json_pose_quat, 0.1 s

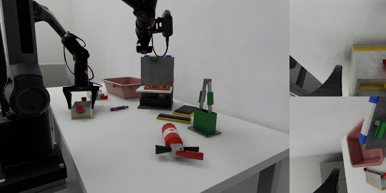R 410 -84 291, 50 79 -35, -18 -29 -94, 91. L 194 60 28, -18 -41 -90, 92 -38 -1, 83. Camera -6 -723 243, 53 82 -22, 84 -55 0
{"right": {"position": [0.410, -0.084, 0.291], "rotation": [0.549, -0.788, 0.227, -0.159], "gripper": 0.091}, "left": {"position": [0.194, 0.060, 0.028], "rotation": [0.123, 0.809, 0.542, -0.192], "gripper": 0.083}}

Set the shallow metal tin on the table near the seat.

{"right": {"gripper": 0.092}, "left": {"position": [0.201, 0.063, 0.041], "rotation": [0.133, 0.809, 0.542, -0.186], "gripper": 0.084}}
